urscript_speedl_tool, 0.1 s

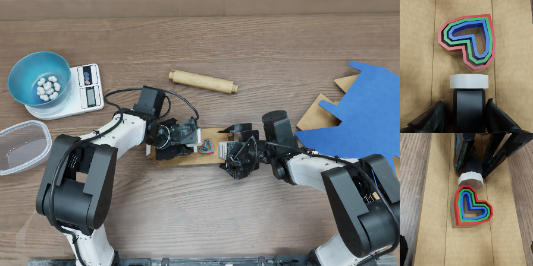R 53 855 279, -77 59 23, -5 -42 91, 90. L -49 883 295, 56 83 2, 6 -2 -100, 29. Camera 900, -1 93 36, 100 1 0

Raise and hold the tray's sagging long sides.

speedl(in_tool([0.003, -0.001, -0.003, 0.00, 0.00, 0.00]), a=5) # right
rq_move(1) # right
speedl(in_tool([-0.003, 0.000, -0.002, 0.00, 0.00, 0.00]), a=5) # left
rq_move(176) # left
